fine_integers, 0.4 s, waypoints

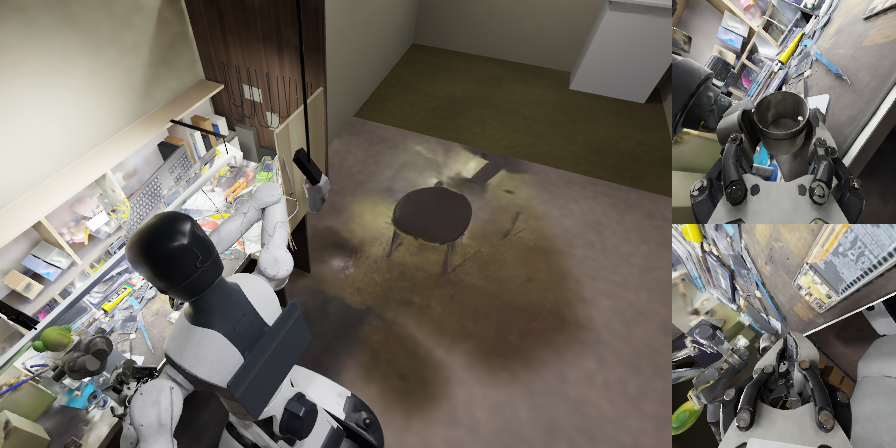R 321 -32 107, 33 53 -78, -71 -41 -58, 2. L 304 205 67, 88 -47 -7, -36 -56 -74, 59. Camera -526 269 1293, 33 -59 -74, -87 -49 0
32059,-3163,10659,-21886,11291,-674,213,30381,20514,6727,-16781,13212,-19673,5912

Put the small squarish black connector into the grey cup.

30580,3928,10967,-17749,16374,3078,0,30364,20452,6672,-16773,13265,-19699,4828
